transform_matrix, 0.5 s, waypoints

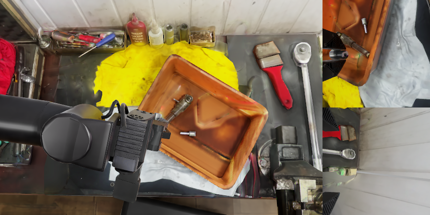R 487 -331 219, 81 21 -55, 27 -96 2, 103. L 319 119 127, 40 -3 -92, 6 100 0, 19. Camera 152 32 866, 27 10 -96, 22 -97 -4
right matrix: 0.529 0.266 0.806 0.487 0.160 -0.964 0.214 -0.331 0.833 0.016 -0.553 0.219; gripper: 0.103
left matrix: -0.915 0.056 0.400 0.319 0.050 0.998 -0.026 0.119 -0.401 -0.004 -0.916 0.127; gripper: 0.019

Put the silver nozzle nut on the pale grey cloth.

left matrix: -0.924 0.077 0.374 0.242 0.069 0.997 -0.033 0.187 -0.375 -0.005 -0.927 0.119; gripper: 0.007
